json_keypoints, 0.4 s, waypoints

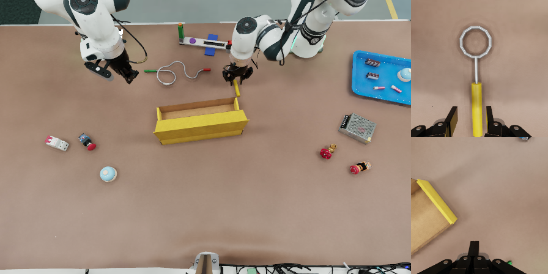R 340 -281 243, 0 1 -100, -47 -88 -1, 1. L 227 156 48, -1 1 -100, -15 99 1, 42. Camera 875 20 1044, -35 -1 -94, 0 100 -1
{"right": {"points": [339.9, -282.0, 363.2, 345.0, -272.2, 243.2, 335.2, -290.5, 243.1]}, "left": {"points": [228.5, 155.2, 167.7, 223.0, 186.9, 48.0, 232.0, 125.4, 47.5]}}

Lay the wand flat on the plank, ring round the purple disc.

{"right": {"points": [340.1, -281.9, 363.2, 345.0, -272.4, 243.3, 335.5, -290.0, 243.2]}, "left": {"points": [226.3, 160.6, 138.8, 223.0, 191.3, 18.8, 232.1, 129.6, 18.9]}}
